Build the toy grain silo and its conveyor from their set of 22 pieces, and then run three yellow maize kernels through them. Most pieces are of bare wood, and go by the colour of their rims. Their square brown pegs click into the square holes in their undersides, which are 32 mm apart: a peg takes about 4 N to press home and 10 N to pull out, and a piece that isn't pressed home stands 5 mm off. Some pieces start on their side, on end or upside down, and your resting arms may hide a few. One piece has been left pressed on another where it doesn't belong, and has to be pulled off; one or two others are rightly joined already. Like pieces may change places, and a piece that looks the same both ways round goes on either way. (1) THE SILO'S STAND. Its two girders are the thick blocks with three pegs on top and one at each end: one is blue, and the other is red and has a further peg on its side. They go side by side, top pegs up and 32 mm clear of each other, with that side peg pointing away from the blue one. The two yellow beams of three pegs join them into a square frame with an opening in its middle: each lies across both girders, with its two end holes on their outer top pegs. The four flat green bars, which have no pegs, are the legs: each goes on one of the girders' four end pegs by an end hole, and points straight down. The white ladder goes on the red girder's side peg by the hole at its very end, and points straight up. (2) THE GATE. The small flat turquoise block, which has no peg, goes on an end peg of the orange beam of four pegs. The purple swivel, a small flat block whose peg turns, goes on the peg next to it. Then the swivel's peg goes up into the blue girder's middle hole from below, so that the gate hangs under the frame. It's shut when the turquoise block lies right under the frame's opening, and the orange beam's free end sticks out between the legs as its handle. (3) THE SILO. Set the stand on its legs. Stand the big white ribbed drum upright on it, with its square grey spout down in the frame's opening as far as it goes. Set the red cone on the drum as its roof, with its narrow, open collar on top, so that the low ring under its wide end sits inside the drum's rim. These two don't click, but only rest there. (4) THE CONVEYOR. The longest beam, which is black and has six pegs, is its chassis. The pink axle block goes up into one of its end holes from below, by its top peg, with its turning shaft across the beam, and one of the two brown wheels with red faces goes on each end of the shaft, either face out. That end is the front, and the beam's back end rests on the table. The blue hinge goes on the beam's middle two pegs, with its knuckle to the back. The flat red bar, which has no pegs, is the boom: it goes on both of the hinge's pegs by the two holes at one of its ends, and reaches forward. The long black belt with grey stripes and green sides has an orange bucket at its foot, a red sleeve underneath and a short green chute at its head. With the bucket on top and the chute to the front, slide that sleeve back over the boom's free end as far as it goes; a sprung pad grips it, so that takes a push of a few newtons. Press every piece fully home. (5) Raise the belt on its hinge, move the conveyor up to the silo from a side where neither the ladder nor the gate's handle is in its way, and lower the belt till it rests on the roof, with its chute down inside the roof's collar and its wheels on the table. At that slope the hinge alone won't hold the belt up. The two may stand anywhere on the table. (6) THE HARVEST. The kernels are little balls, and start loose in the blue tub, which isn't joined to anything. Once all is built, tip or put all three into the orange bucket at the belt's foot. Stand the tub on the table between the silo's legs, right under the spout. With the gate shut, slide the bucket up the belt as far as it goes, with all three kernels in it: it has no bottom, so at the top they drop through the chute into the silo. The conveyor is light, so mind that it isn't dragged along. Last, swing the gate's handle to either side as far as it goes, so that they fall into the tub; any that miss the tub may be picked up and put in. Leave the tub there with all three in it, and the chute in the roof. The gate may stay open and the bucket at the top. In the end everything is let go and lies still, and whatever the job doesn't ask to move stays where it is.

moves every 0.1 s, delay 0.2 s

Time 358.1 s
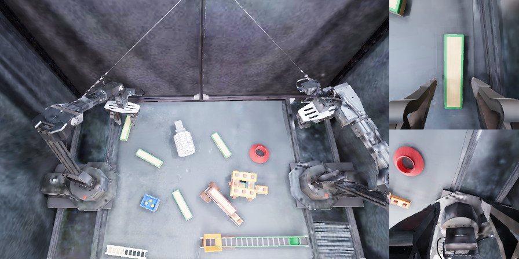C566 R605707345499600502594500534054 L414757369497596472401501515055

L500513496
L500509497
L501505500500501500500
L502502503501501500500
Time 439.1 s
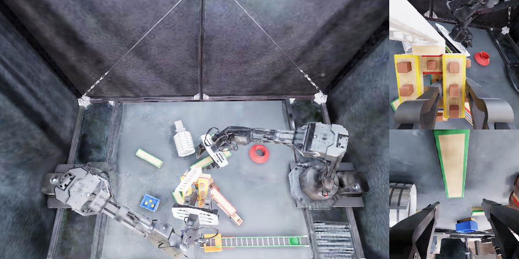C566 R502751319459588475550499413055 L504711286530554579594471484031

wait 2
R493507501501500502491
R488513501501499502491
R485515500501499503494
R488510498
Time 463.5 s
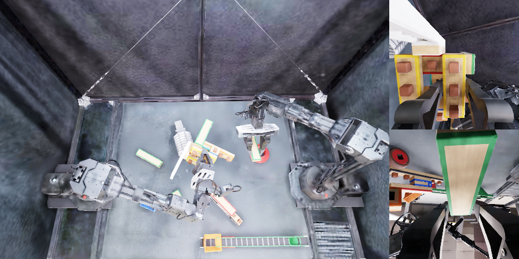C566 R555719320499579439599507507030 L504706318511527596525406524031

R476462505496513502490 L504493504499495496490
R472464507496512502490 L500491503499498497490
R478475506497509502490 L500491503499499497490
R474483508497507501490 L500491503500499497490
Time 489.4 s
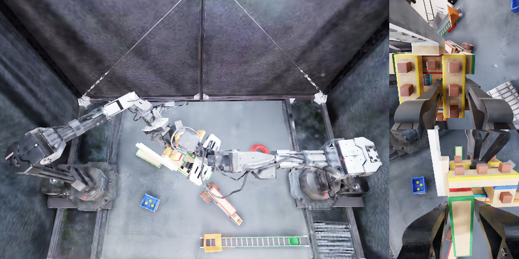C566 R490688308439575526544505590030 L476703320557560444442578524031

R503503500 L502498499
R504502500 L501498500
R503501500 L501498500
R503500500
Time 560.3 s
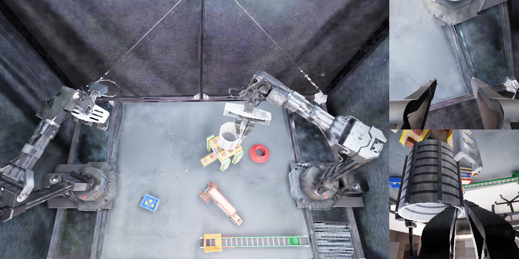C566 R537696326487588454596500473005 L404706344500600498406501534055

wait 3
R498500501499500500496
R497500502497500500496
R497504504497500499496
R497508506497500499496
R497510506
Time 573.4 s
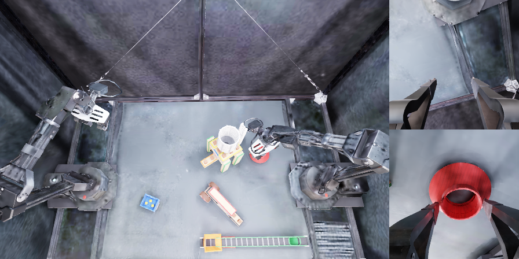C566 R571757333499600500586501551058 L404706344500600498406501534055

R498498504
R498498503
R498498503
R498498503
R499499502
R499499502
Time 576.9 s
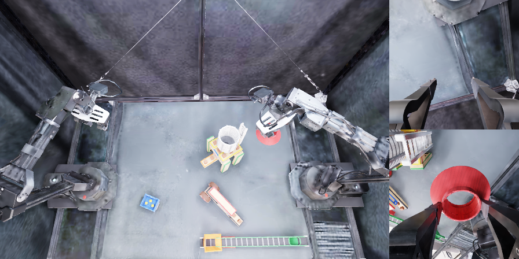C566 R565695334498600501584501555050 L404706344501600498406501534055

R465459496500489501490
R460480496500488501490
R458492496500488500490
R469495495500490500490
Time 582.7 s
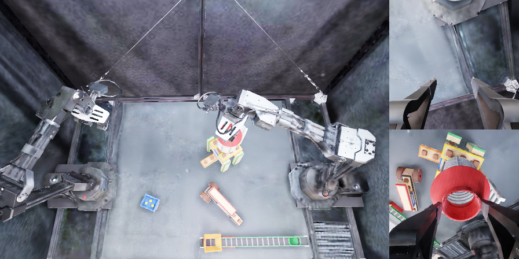C566 R529694332496600502559501581053 L404706344500600498406501534055

R498481501
R498466500500500501500
R489467491502499504500
R478475483503498506500
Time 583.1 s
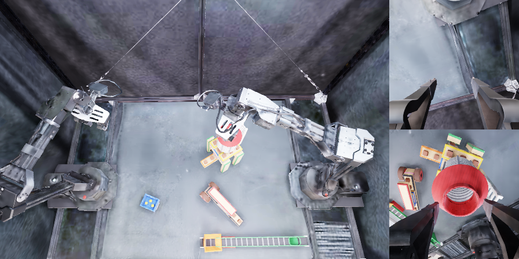C566 R529692332495600502559501581058 L404706344500600498406501534055

R472482478504497507500
R470487475504497507500
R468490475505497508500
R466492474505497508500
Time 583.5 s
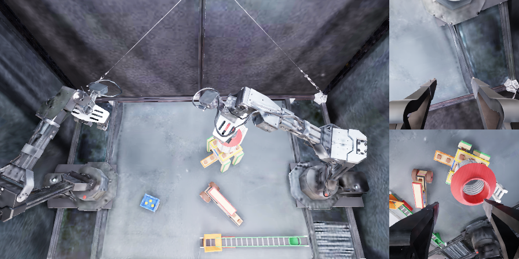C566 R523680326488599505556503583058 L404706344500600498406501534055

R475496482504498506500
R475499482504499506500
R471499481505499507500
R466498477505498509500
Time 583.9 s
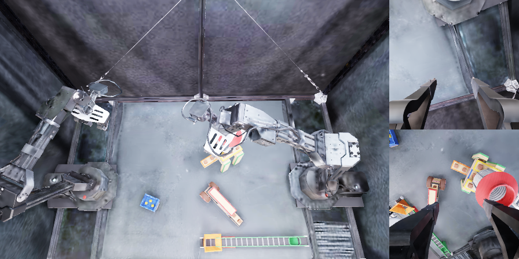C566 R514678318479597510553503585058 L404706344500600498406501534055

R474499480504497506500
R474499481504498507500
R470501480505498508500
R466501476505497509500
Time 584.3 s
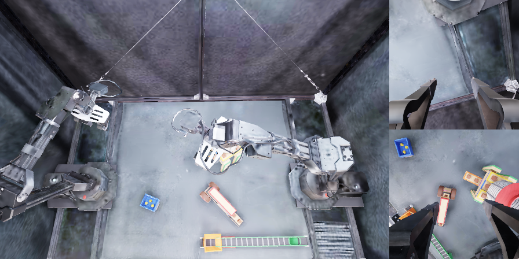C566 R505677310471595514550503587058 L404706344500600498406501534055

R474501480504498507500
R474501481504498507500
R470500480505498509500
R466500476505498509500
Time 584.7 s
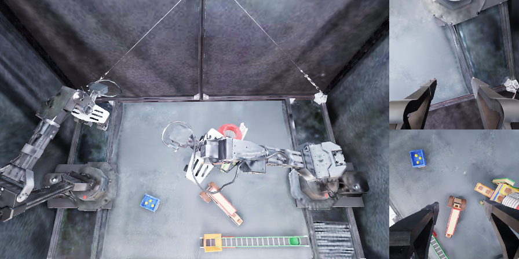C566 R496677302462591517547503588058 L404706344500600498406501534055

R474500480504498507500
R476507481504498507500
R474514482504499508500
R470520480505498508500
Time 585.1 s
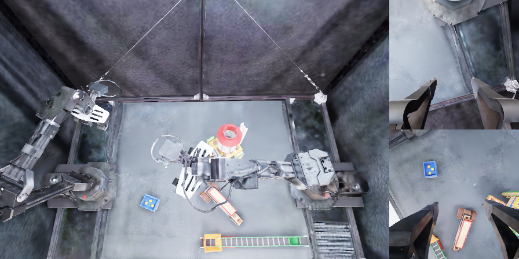C566 R487677295453586520544503590058 L404706344500600498406501534055

R479517483504498505500
R482523486503498504500
R482529489503499504500
R480533487504499506500
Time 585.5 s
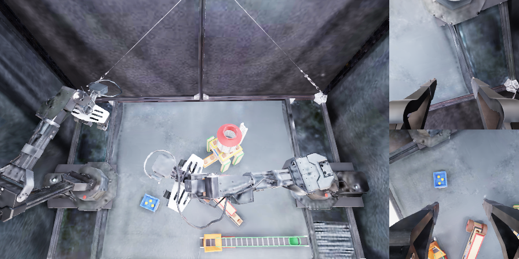C566 R479681288446581522541503591058 L404706344500600498406501534055

R487522489503499505500
R491522491502498504500
R493527495501499503500
R493531496501499504500
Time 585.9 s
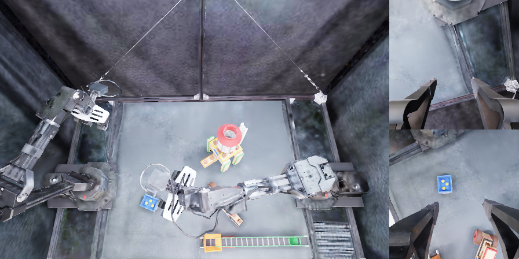C566 R473694284442578524540501592058 L404706344500600498406501534055

R495519497501499504500
R495519495501499504500
R495523495501499504500
R494531494502499504500
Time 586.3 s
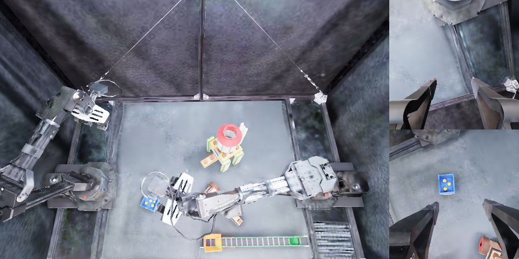C566 R470706282440576524539501592058 L404706344500600498406501534055

R496523497502499503500
R495526495502499502500
R494535495501499502500
R493543494
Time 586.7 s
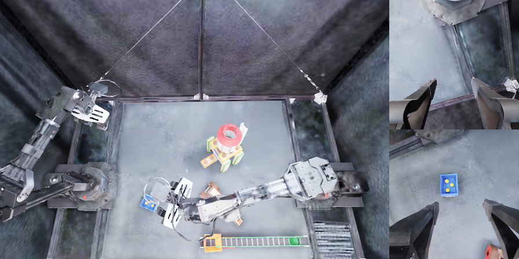C566 R469715280437574525538502592058 L404706344500600498406501534055

R495532496
R495532496502499501500
R494536495
R494540494502499502500
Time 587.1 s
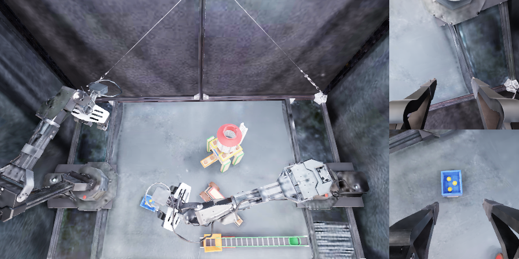C566 R467726279436572525538502592058 L404706344500600498406501534055

R496532496
R495525498
R495522499
R495521499502499500500
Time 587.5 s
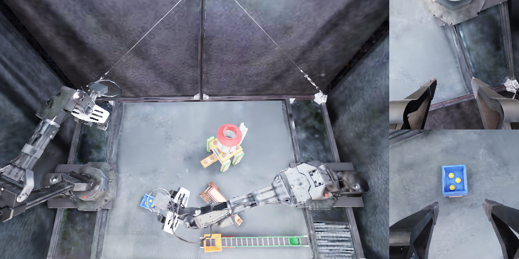C566 R465737277434571526538502593058 L404706344500600498406501534055

R495516499
R495512500
R496510499
R495507499
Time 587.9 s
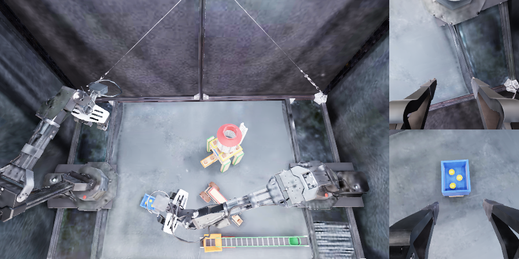C566 R464744277434571526537500593058 L404706344500600498406501534055

R495505500
R494505499500500502500
R494504499
R496501500
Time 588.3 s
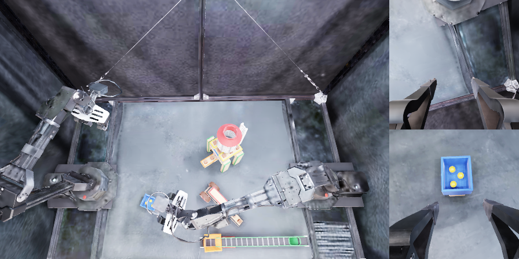C566 R463748277434571526537500593058 L404706344500600498406501534055

R497499501
R497497499
R497498501
R497497499
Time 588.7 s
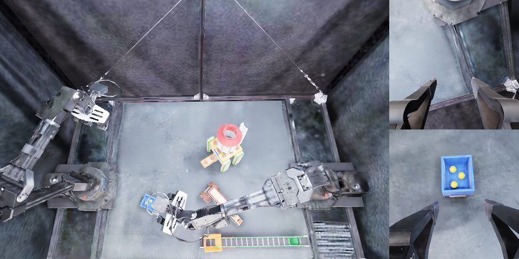C566 R462749277434570526537500593058 L404706344500600498406501534055

R498496500
R498498500
R498497499
hold
hold
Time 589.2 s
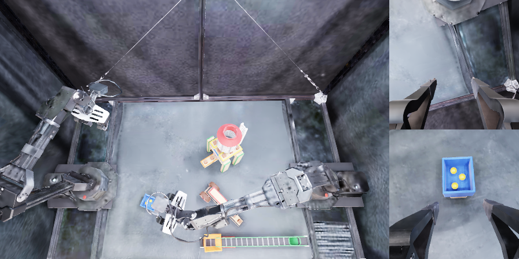C566 R462749277433570526537500593058 L404706344500600498406501534055

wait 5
R498502501
R496504501
R494506502500500501500
R493505505
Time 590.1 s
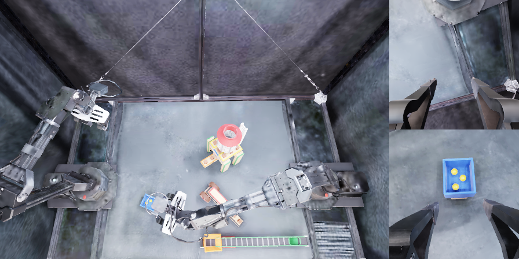C566 R461749276433570526537500593058 L404706344500600498406501534055

R493504505
R493504505
R492505507
R493504508
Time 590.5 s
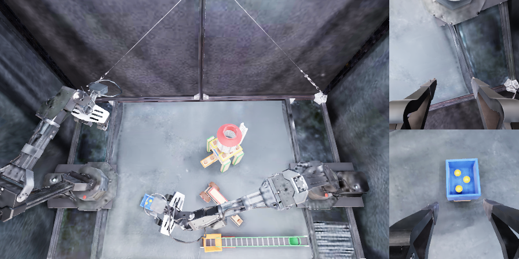C566 R459751276432569526536501593058 L404706344500600498406501534055

R494504507
R494505508
R494506508
R494505508
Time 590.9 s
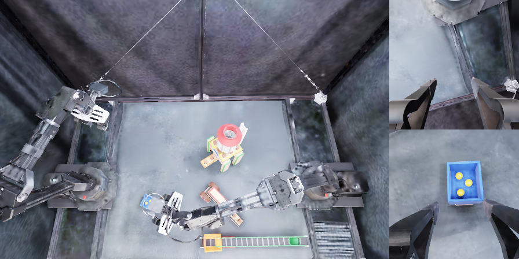C566 R457753276432569526537501593058 L404706344500600498406501534055

R494506508
R494508509500500500500
R496507508
R497509507
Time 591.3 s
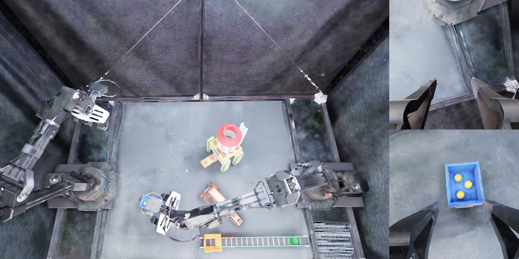C566 R455753277432568526537501593058 L404706344500600498406501534055

R496509507
R494507506
R494506508
R494503509
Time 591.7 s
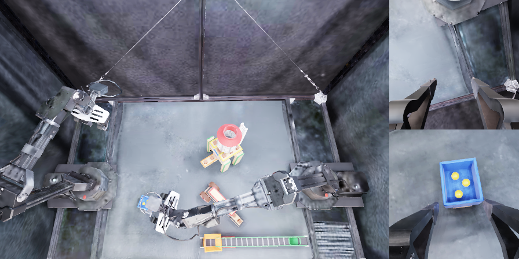C566 R454756278432569526536501593058 L404706344500600498406501534055

R498504508
R500501507
R501501506
R502502507
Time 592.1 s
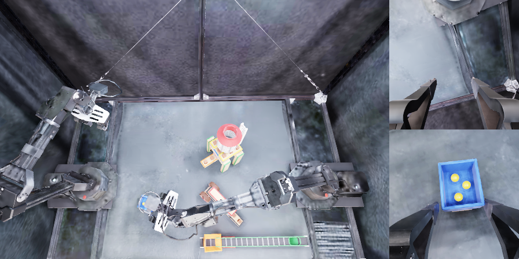C566 R452758278432569525536501593058 L404706344500600498406501534055

R502501506
R502501507
R502501506
R501500506
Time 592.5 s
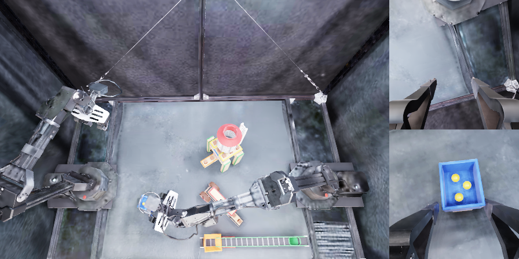C566 R452758278432569525536501593058 L404706344500600498406501534055

R500497503
R500497501
R500497500
R499496500
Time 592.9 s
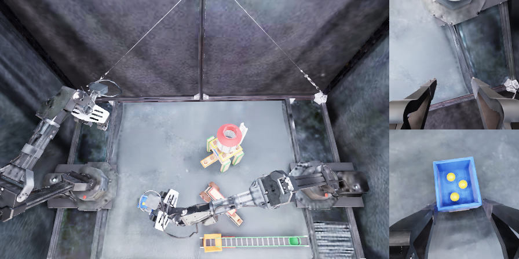C566 R453759280432569526536501593058 L404706344500600498406501534055

R499495500
R499497499
R499497500
R499497500
R499497500
R499497500
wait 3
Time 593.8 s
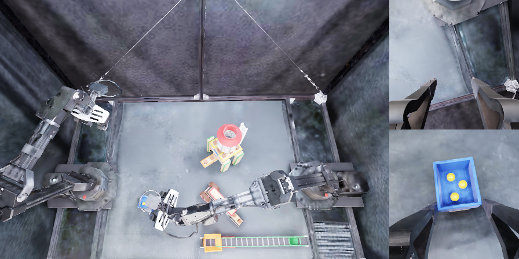C566 R453759280432569526537501593058 L404706344500600498406501534055

hold
R500499500500500500460
R499499500500500500460
R499498499500500500460
R499499500500500500460
R500500500500500500460
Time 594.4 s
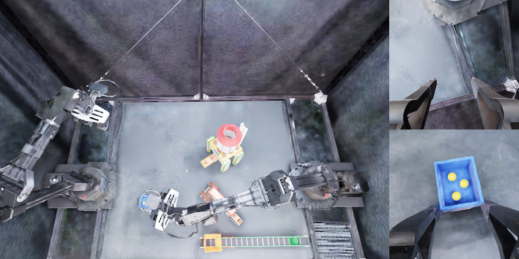C566 R453759280433569526537501593052 L404706344500600498406501534055

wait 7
R500479500
R500458500
R507440502500503500490
R515435502499506501490
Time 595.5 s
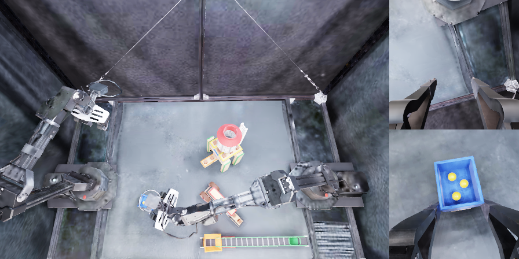C566 R453756280433569526537500593052 L404706344500600498406501534055

R533446506499513501490
R548457508500518500490
R551473506501518499490
R546482503501515498490
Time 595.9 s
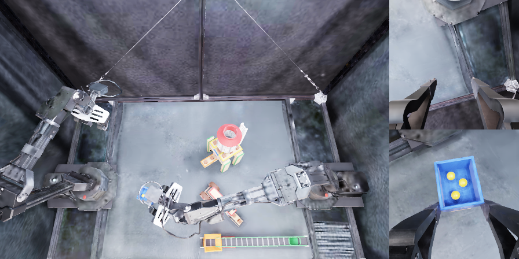C566 R457736283434568532545502589052 L404706344500600498406501534055

R542487504501514498490
R530495503501509498490
R530497504501510498490
R535499505501512498490
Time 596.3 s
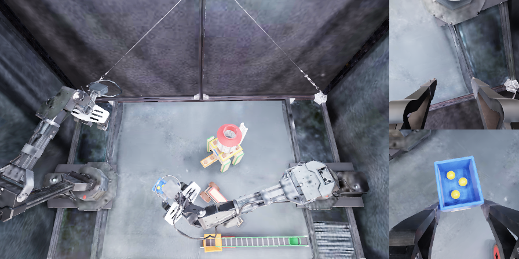C566 R474725287443569545564503577052 L404706344500600498406501534055

R540496506501514498490
R542498505502514498490
R544503506502515498490
R542504506502514498490
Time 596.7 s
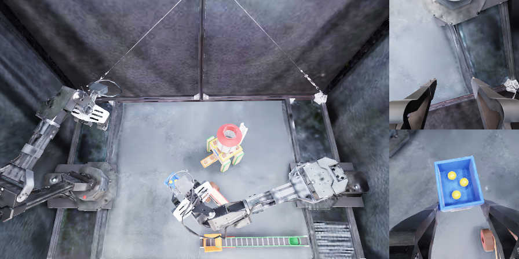C566 R485721290451569553576503565052 L404706344500600498406501534055

R542507506501514497490
R543508507501515497490
R542509507502515497490
R543509506502515497490
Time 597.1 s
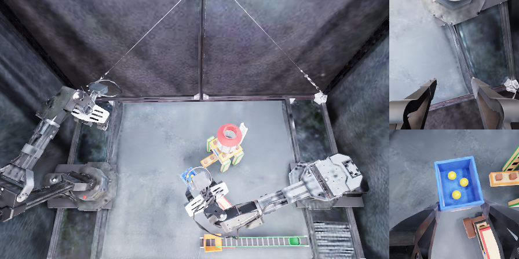C566 R499720293462569562587503550052 L404706344501600498406501534055

R544510506501515497490
R543510506501515497490
R543510506501515497490
R545510507502515496490
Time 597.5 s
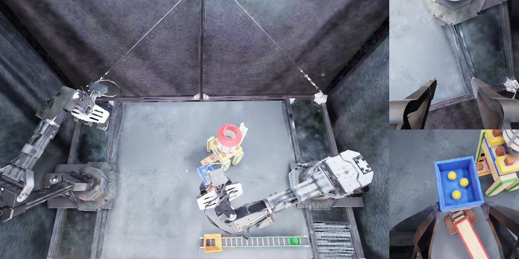C566 R513720296474569568595504532052 L404706344501600498406501534055

R543510507502514496490
R543510507502515496490
R545511507502516496490
R543512507502515496490
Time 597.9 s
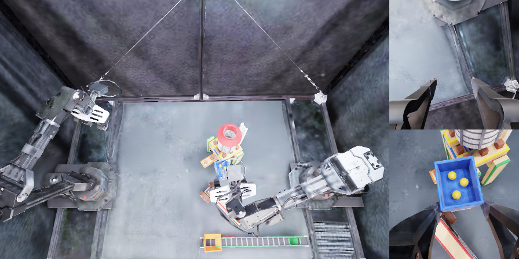C566 R525719299486569571599504516052 L404706344501600498406501534055

R543514507502515496490
R544518508502515495490
R544520508501515495490
R543522508501515495490
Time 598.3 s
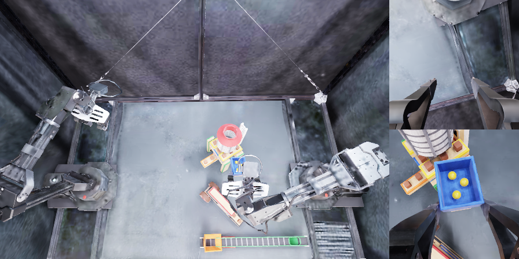C566 R540721302501570572600505494052 L404706344501600498406501534055

R544525510502516495490
R545526511502516495490
R532520508502511495490
R531522507502510495490
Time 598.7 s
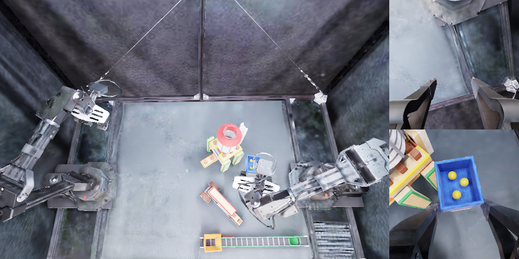C566 R553726305514571569597505476052 L404706344501600498406501534055

R535526508502512494490
R540530509501514494490
R532524508501511494490
R526529506502508495490
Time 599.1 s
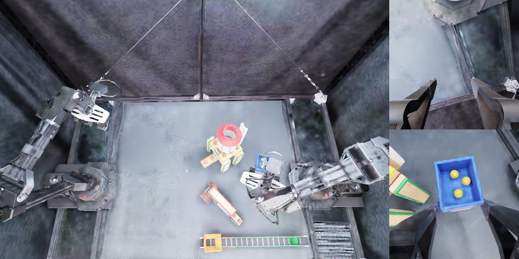C566 R563731307523571567593505463052 L404706344501600498406501534055

R524537505502507495490
R524542505502506494490
R520534504502505493490
R515530503502503493490
